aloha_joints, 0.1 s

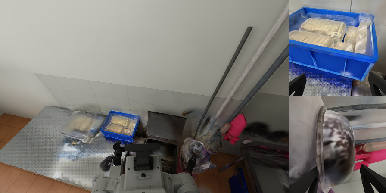R joints 38 -5 -15 99 65 -18 -40, 309 -496 117, 79 -58 20, -16 12 98, 59. L joints -30 3 3 -126 4 26 1, 451 238 206, 94 -2 -34, -2 -100 1, 89. Camera -94 -22 1424, 70 0 -71, -4 -100 -3
[-0.527, 0.052, 0.044, -2.204, 0.070, 0.457, 0.016, 0.99, 0.665, -0.094, -0.269, 1.734, 1.139, -0.318, -0.692, 0.66]

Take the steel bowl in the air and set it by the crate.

[-0.524, 0.052, 0.044, -2.206, 0.070, 0.463, 0.016, 0.99, 0.638, -0.115, -0.281, 1.732, 1.132, -0.322, -0.668, 0.66]
